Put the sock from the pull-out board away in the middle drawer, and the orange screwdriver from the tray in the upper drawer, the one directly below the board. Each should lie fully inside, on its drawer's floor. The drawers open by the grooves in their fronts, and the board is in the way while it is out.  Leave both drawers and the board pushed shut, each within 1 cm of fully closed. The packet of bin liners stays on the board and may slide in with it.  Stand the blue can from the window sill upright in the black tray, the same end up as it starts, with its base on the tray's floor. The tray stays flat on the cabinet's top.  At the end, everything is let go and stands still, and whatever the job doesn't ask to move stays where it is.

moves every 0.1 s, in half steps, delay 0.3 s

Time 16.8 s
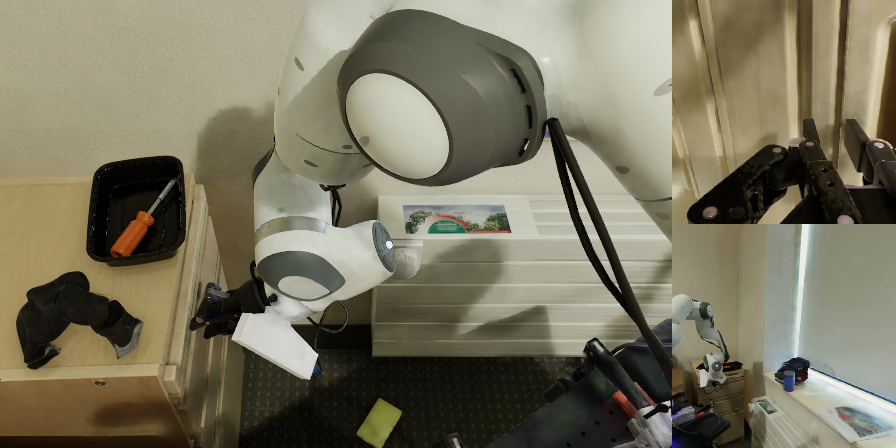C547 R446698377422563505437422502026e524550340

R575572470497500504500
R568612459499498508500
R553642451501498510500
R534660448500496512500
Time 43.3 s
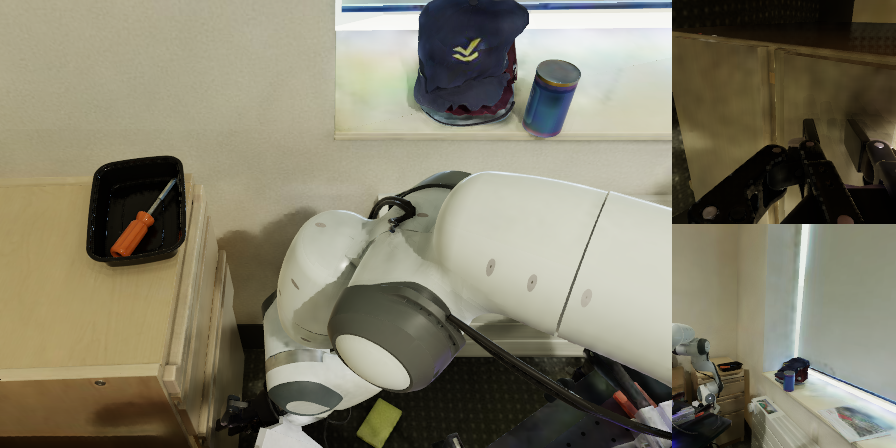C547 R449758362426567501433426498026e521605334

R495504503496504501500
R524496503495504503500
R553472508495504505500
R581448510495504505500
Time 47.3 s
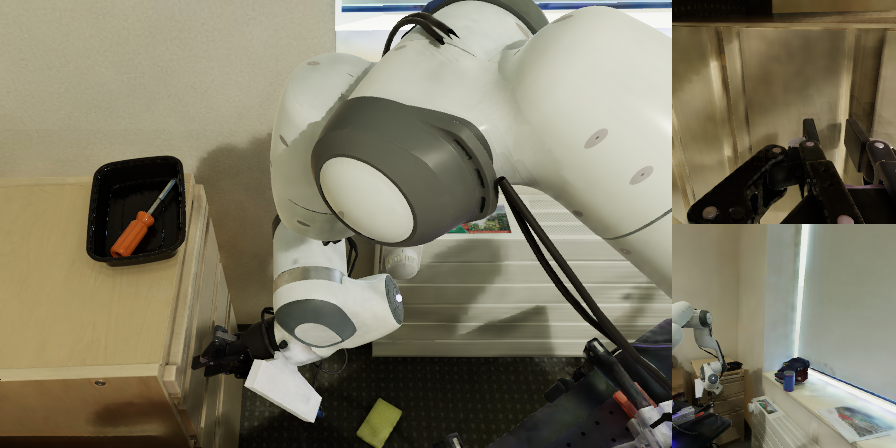C547 R445710367416555502445416501026e519562339

R488518498
R492514497
R496510497
R496510497
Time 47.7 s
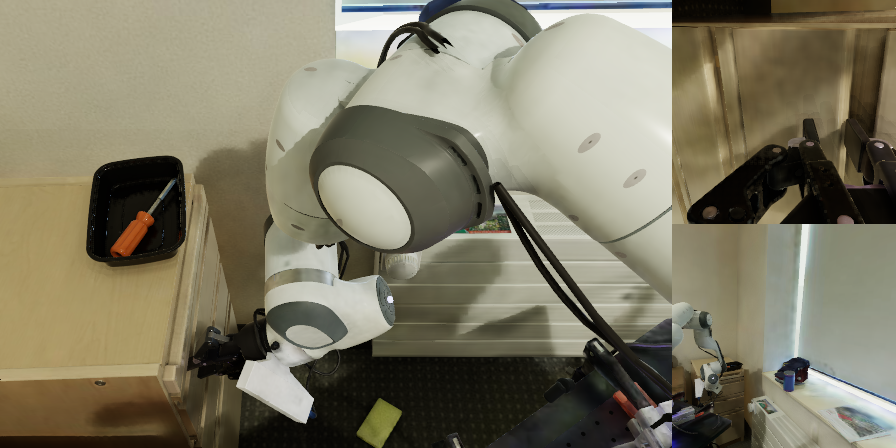C547 R443712367416555501445416501026e519564339

R496510497
R496510497
R496510497
R496510497
R496510497
R496510497
R496510497
R496510497
R496510497
R496510497
R498514498
R500520498
R512524498
R527526498
R555528500500496500500
R583530502
R619530503500494498500
R649532503503492496500
R675532505503490492500
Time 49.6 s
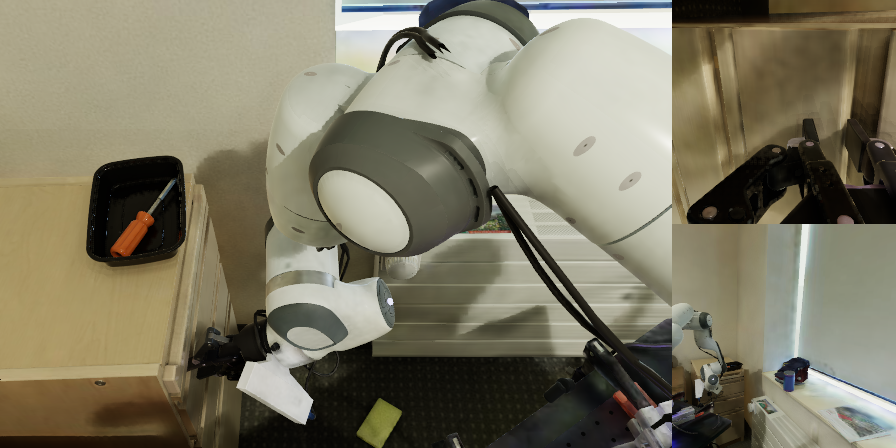C547 R443712367416553501447416502027e519565339

R691532505501492490500
R699530504502494488500e529490535
R701530505502496486500e528494532
R697530504502498486500
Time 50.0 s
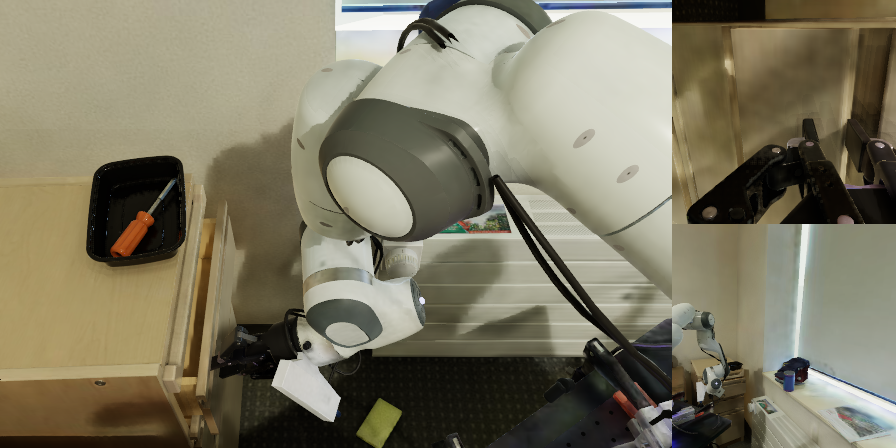C547 R457712368413550497450413500027e522564343

R689530505504500486500
R677530503504500486500
R667528504504500486500
R651524503502500486500
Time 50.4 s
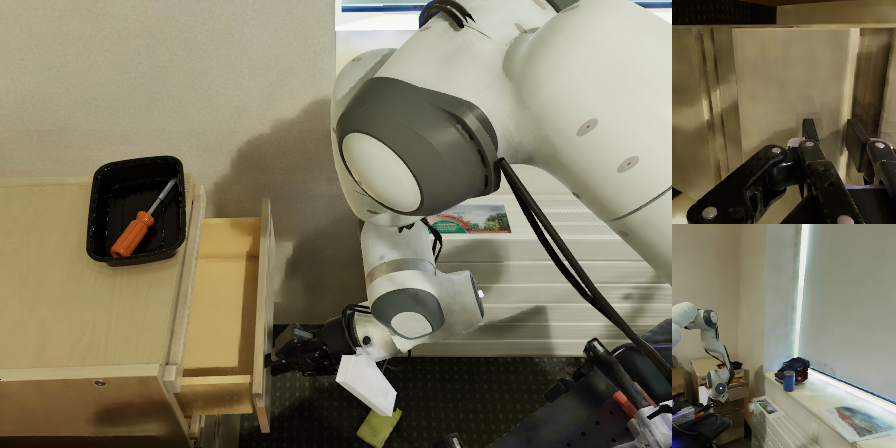C547 R477712369413549496451413499027e526563347

R637520501502500488500
R619508501502500488500
R605496501503500490500
R590474505504498488500
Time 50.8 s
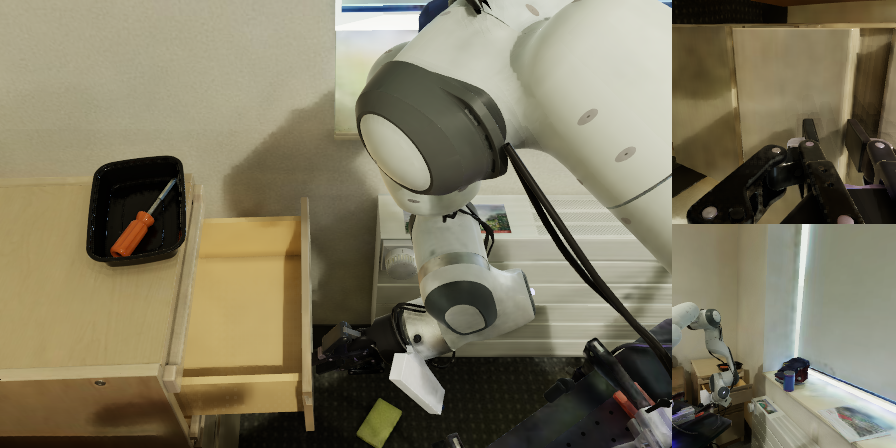C547 R494713369414550496450414499027e530562351

R579454509504498488500
R563414523499496482500
R544374533493494477500e512358447
R502334541486492470534e508318412
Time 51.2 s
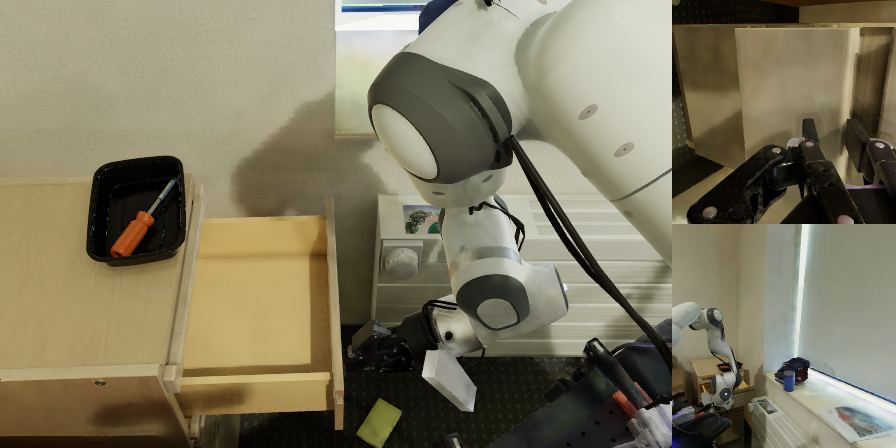C547 R504712370415553496447415499027e532561353

R470308540483492463534
R425304528486496458531
R399310514490500456522
R383326501494504457513
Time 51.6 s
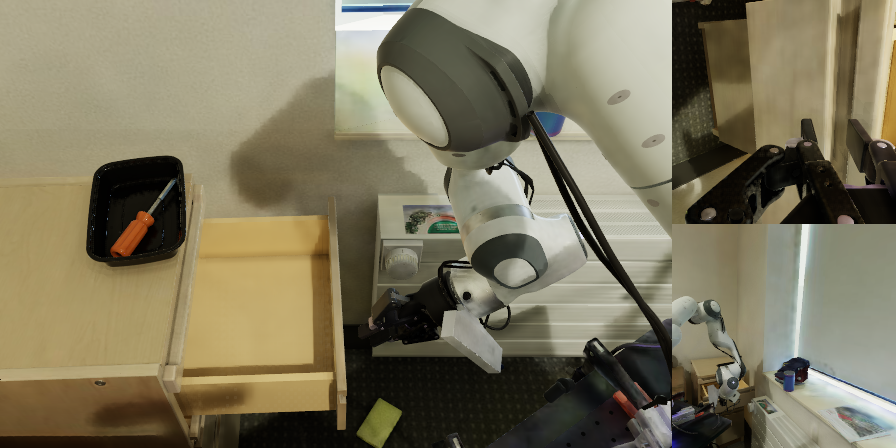C547 R511699380425565491434425501038e533545346

R380342495498506457500
R378358503500508460500
R377370515504510460500
R372386530505512464500
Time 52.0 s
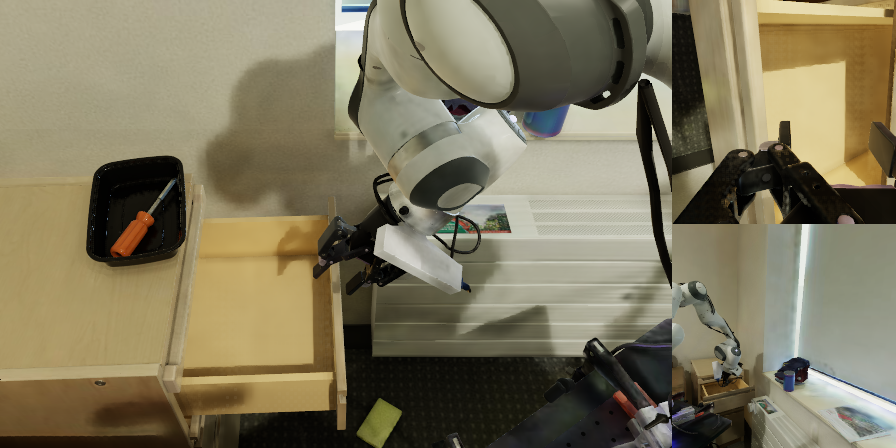C547 R495677386440579489420440503060e534526330

R367400540507514465500
R364418549508514469500
R360432559510516469500
R357452568512516469500
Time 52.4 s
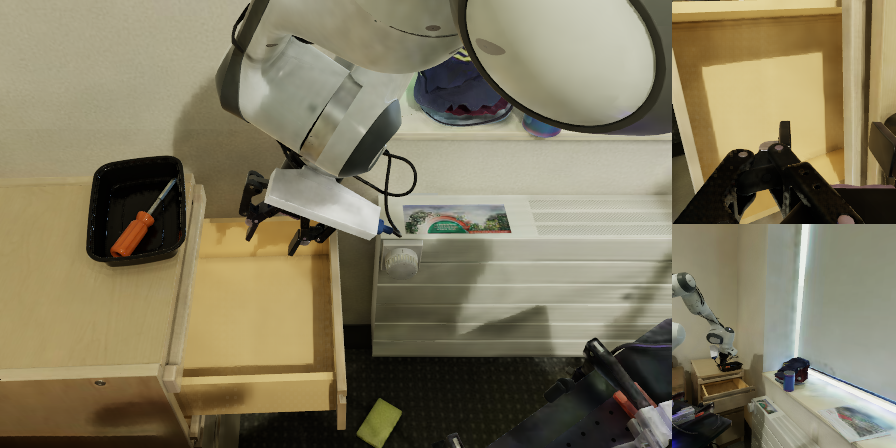C547 R473657388456590493410457506060e534518316

R352468574512516469500
R351488580512514471500
R351502582512514471500
R380546574510510475500
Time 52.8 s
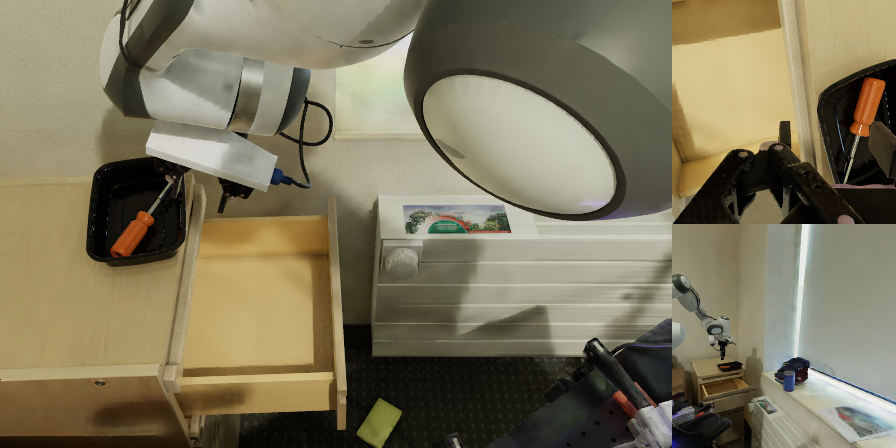C547 R447642396468595502406468513060e526525311

R406586563507508479500
R448602551505504482500
R476598539502502486500
R492564525499500490500
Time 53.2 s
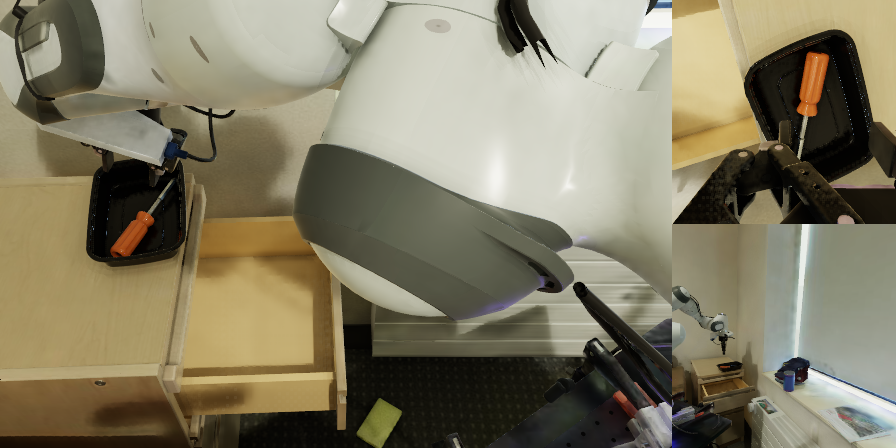C547 R426643404476597509405475517060e516541313

R498528512497498493500
R499502504
R502490498494498497500
R507490497494500497500
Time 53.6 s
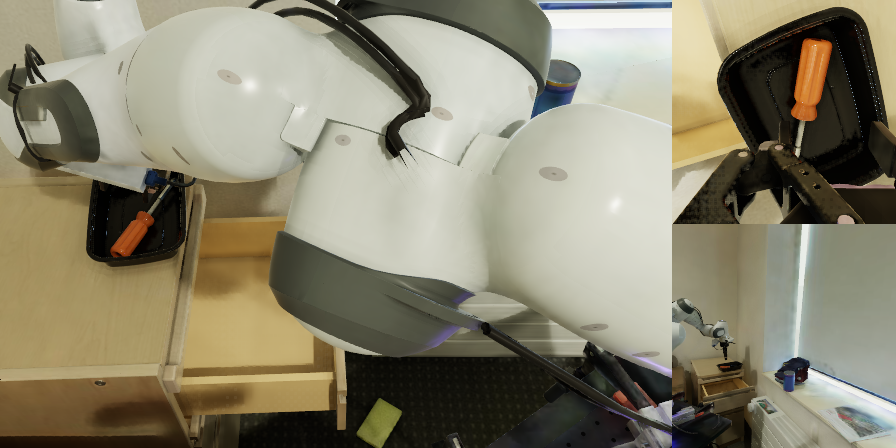C547 R422656410481597513404479518060e511555317

R511496495495500495500
R515498496495500495500
R515500496495500495500
R515500496495500495500
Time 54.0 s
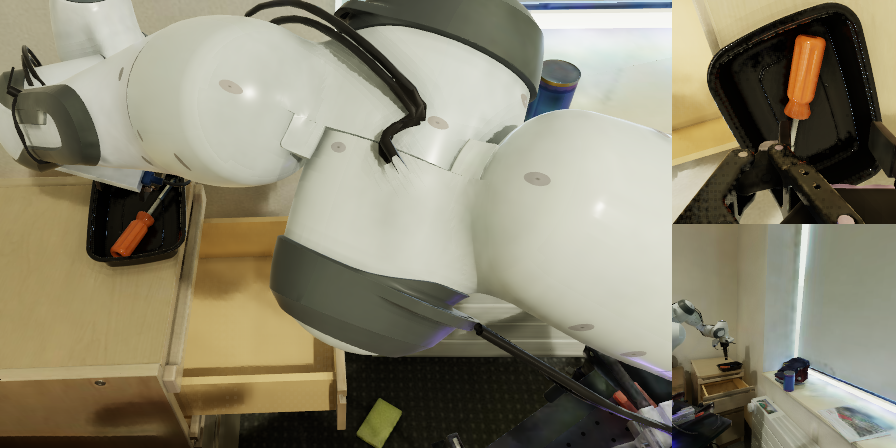C547 R421655410480597513404478517060e511556318

R515500496495500495500
R515500496495500495500
R515500496495500495500
R512498498495500495500
R510496499
R506494499
R504496499
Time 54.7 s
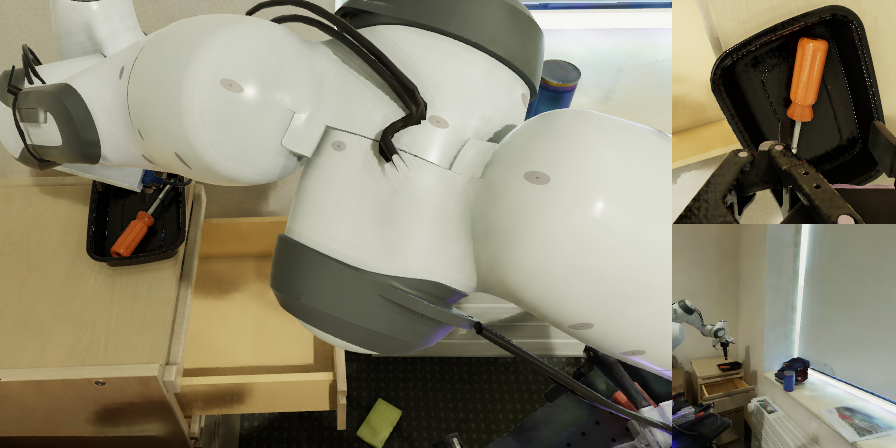C547 R422656409481598511404479518060e511556318

R504496499
R504498499
R504498499
R504498499
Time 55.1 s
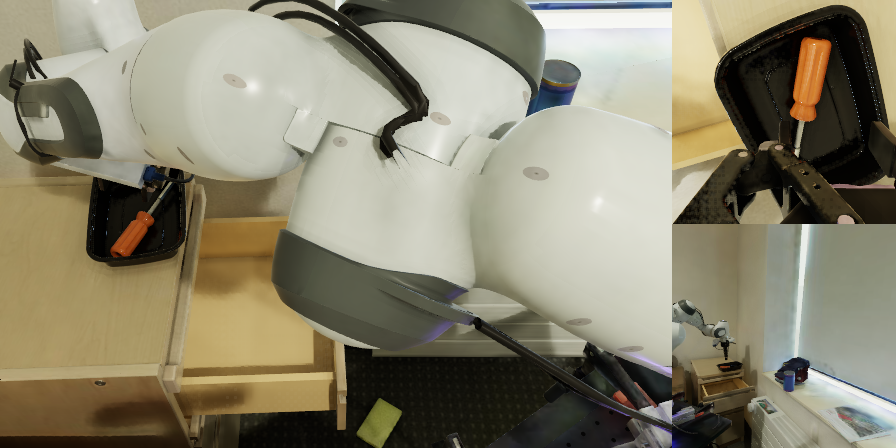C547 R422655410482598510404480518060e511556319

R504498499
R504498499
R504496499
R502496498
R502496498
R502496498
R498522498498506502493
R496546497498510502493
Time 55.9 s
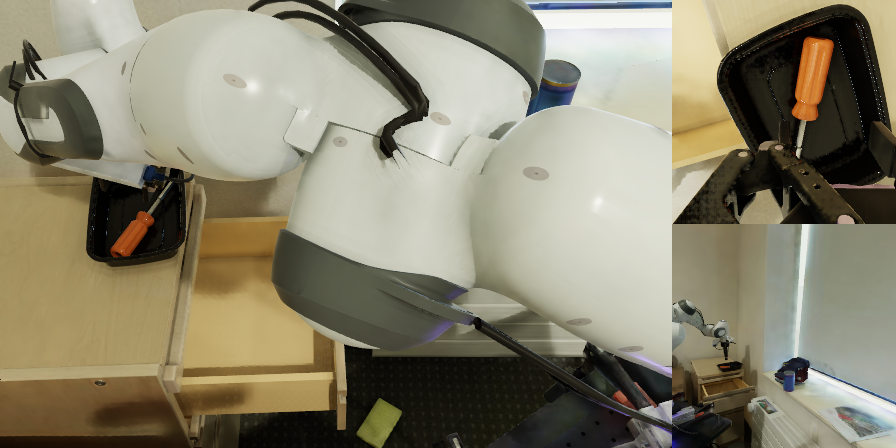C547 R422655410482598510404481518060e511556319

R492580497497516504495
R486606498497520504500
R481602505499516506500
R478588511503512507500
R476568515503508507500
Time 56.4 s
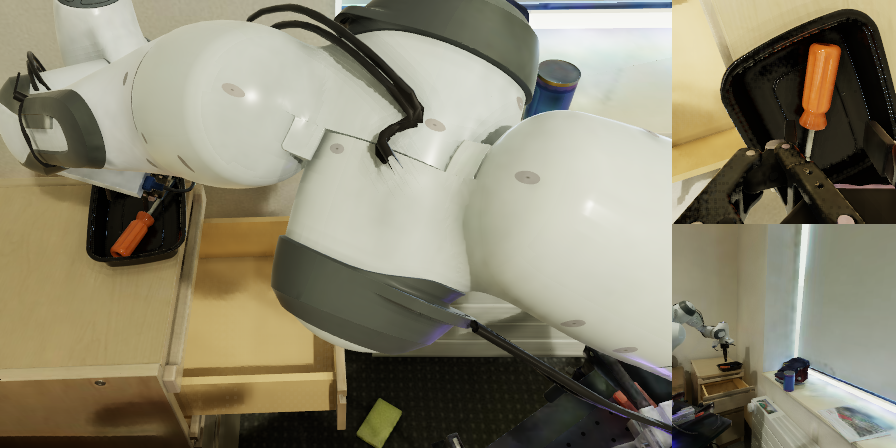C547 R423661408484598509404482523053e511559319

R474554514503504507500
R472546512503502508500
R474544512503502508500
R478534511501502508460
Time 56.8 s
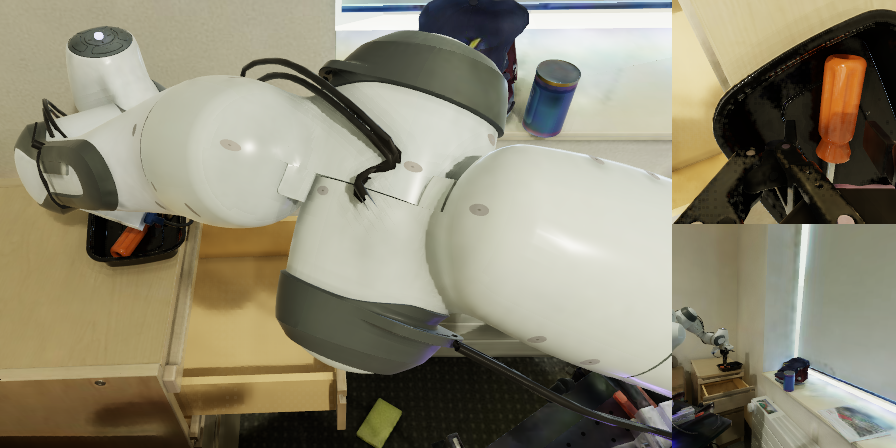C547 R423674408485598510406483529053e510568321

R480522509501500506460
R483512508501500506460
R485508504501500506460
R488508500501500506469
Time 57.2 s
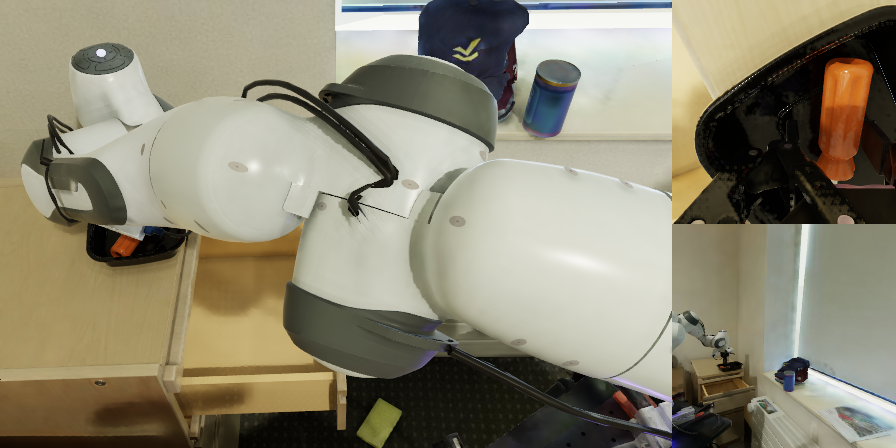C547 R422679409484598510406482530046e510573323

R490508501501500506470
R490508501501502506470
R490508501501500506470
R490508501
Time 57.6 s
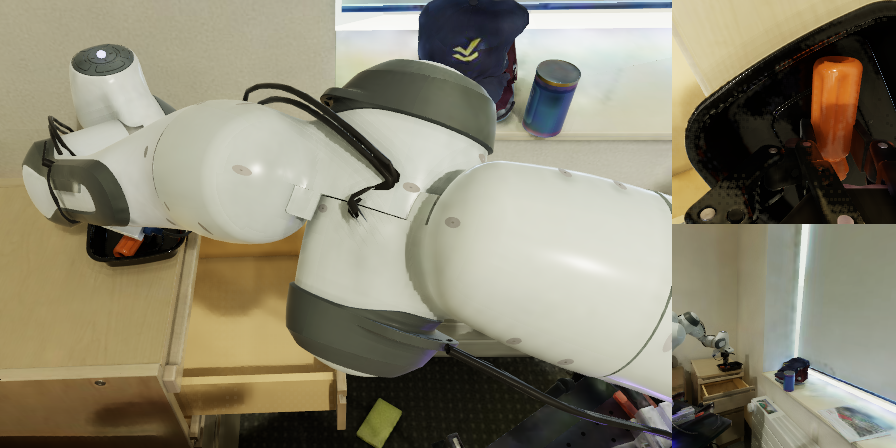C547 R421679410484598510406482529030e510574324

R490508501
R490508501
R490508501
R492482501
R494456499
R498412498
R503370496
R541358482498494502490
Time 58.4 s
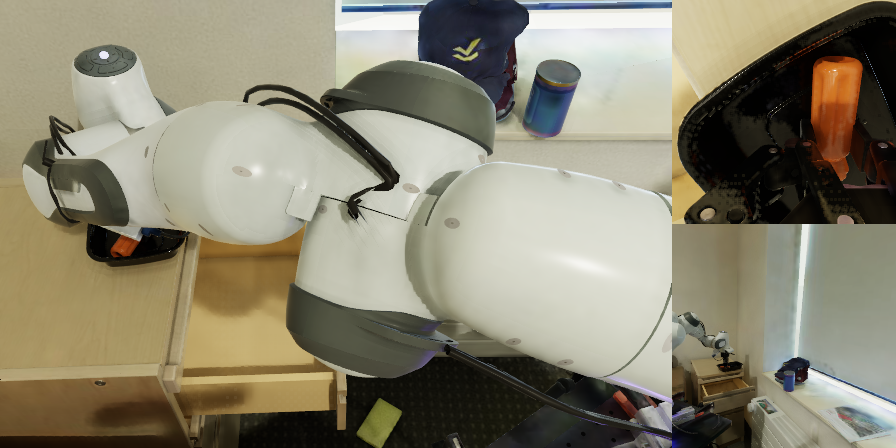C547 R420679410482598511407479530030e510573323

R584366464496488501490
R642408439493482503490
R683444423491476507490e553292429
R713476407491474509490e575294444
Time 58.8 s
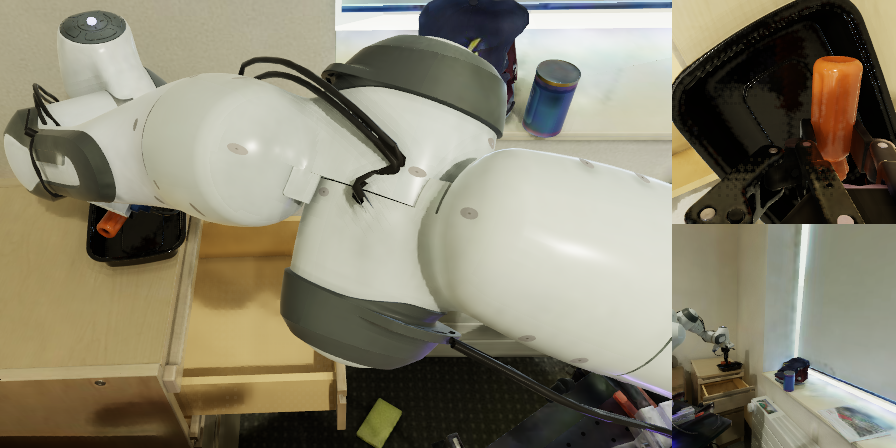C547 R419663413479597513407476527030e511563321

R744502393489474507490
R763536384485474504490
R766558378485472504490
R724592387489472505490
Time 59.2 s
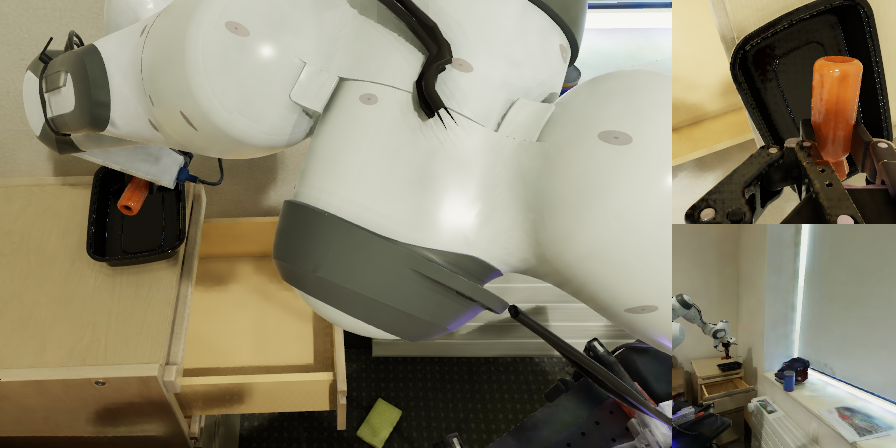C547 R431652411470595513406468516030e514545315

R665604406493472509490
R592622436497478510490
R544640464499484508490
R510658487501488506490
